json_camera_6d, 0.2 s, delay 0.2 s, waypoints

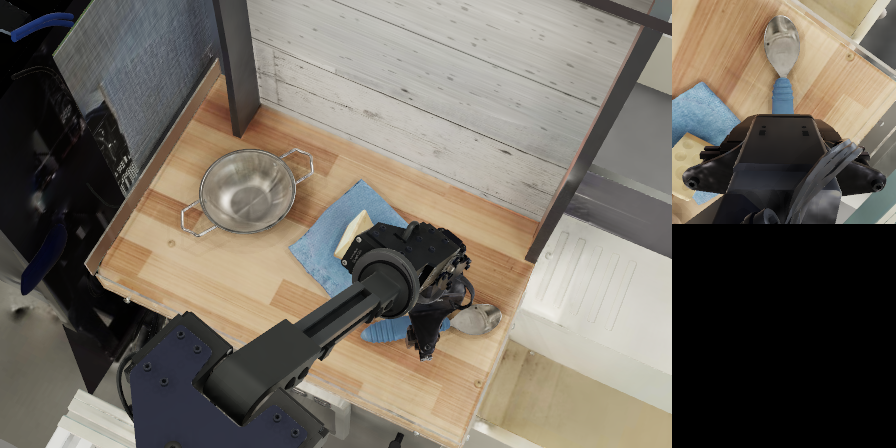R 71 84 844, 0 39 92, 12 91 -39, 38. Camera 853, 0 -40 -92
{"arm": {"position": [0.071, 0.084, 0.844], "rotation": [0.993, -0.112, 0.046, 0.121, 0.913, -0.390], "gripper": 0.038}}

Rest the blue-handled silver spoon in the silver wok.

{"arm": {"position": [0.069, 0.097, 0.870], "rotation": [0.993, -0.100, 0.059, 0.116, 0.908, -0.403], "gripper": 0.032}}
